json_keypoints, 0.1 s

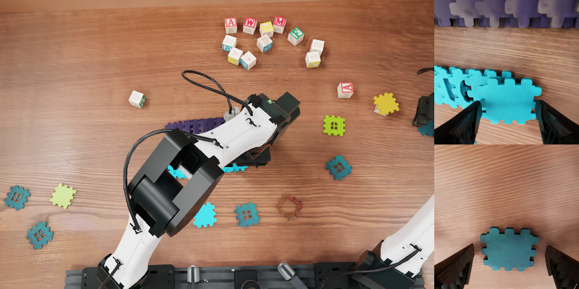R 359 -483 14, 0 0 -100, -22 -98 0, 76. L 274 5 26, -2 23 -97, 7 -97 -23, 52. Camera 34 33 887, 31 2 -95, -2 -100 -3
{"right": {"points": [358.5, -483.3, 133.9, 369.2, -436.3, 14.0, 348.0, -530.0, 13.8]}, "left": {"points": [277.4, -22.4, 142.3, 276.9, -29.7, 17.3, 272.1, 39.9, 33.8]}}

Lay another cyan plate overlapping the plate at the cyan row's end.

{"right": {"points": [356.3, -481.1, 131.2, 366.8, -433.5, 11.5, 344.6, -527.3, 11.0]}, "left": {"points": [277.4, -22.6, 142.0, 276.7, -28.3, 17.4, 272.1, 37.9, 33.0]}}
